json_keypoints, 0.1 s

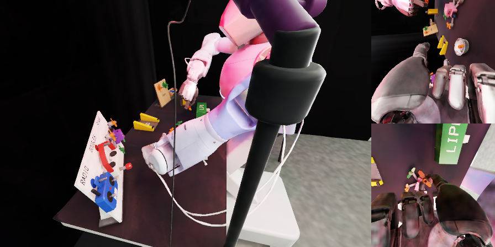R 343 -45 143, 11 -30 -95, -63 -76 17, 14, tips -48 -78 196, -45 -99 196, -28 -75 101, -8 -76 93, 11 -84 84. L 427 296 141, -6 -95 -30, 68 18 -71, 61, tips -55 60 198, -55 135 198, -28 79 96, -7 80 91, 13 87 82. Camera 236 816 597, 12 -82 -55, -99 -15 0
{"right": {"points": [330.0, -8.3, 256.2, 353.3, -32.0, 139.7, 332.1, -57.6, 145.6], "thumb": [-47.5, -77.7, 195.9], "index": [-45.0, -99.1, 196.1], "middle": [-28.2, -74.5, 100.9], "ring": [-8.4, -76.0, 92.8], "little": [11.3, -83.9, 83.7]}, "left": {"points": [434.4, 410.7, 176.8, 454.7, 303.5, 112.4, 399.0, 289.2, 170.1], "thumb": [-55.1, 60.3, 197.7], "index": [-54.5, 134.6, 197.6], "middle": [-27.7, 78.8, 96.3], "ring": [-6.8, 80.2, 90.7], "little": [12.5, 86.6, 82.2]}}

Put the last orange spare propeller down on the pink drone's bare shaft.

{"right": {"points": [329.8, 3.8, 254.0, 351.0, -20.5, 137.7, 334.4, -41.0, 142.0], "thumb": [-47.6, -77.6, 196.0], "middle": [-28.1, -74.5, 100.9]}, "left": {"points": [439.9, 399.5, 180.4, 454.1, 292.9, 113.4, 396.6, 281.0, 169.1]}}
